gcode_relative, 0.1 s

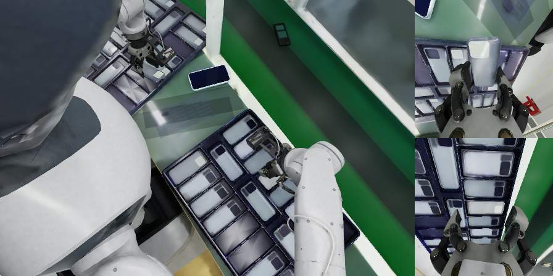R 416 -192 123, 3 27 -96, 99 10 6, 105. L 255 333 99, -10 -24 -97, -91 -36 18, 52. Camera 157 -210 889, 16 25 -96, 83 -56 0

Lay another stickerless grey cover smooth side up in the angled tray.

T1 G91 G1 X1.1 Y-1.7 Z-1.8 A-0.8 B0.0 C0.1 S104.0
T2 G91 G1 X-2.4 Y2.4 Z-1.9 A0.8 B-0.2 C-0.7 S39.7
